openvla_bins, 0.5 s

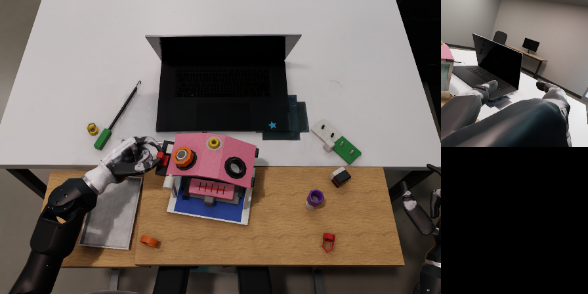R 378 60 705, -55 -77 32, 80 -60 -6, 50, tips 11 85 165, 12 154 178, -5 101 117, -19 108 113, -38 117 110. L -130 18 785, 95 3 -31, 18 -87 46, 13, tips 11 106 157, 12 148 160, 26 112 111, 34 109 111, 57 108 108. Camera 880, 0 -47 -88

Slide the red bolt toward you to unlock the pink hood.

128 128 128 128 128 128 189 128 128 128 128 128 128 128 128 128 128 128 128 128 128 128 128 127 127 129 128 128 122 128 127 128 128 133 129 128 128 128 128 128 128 128 128 128
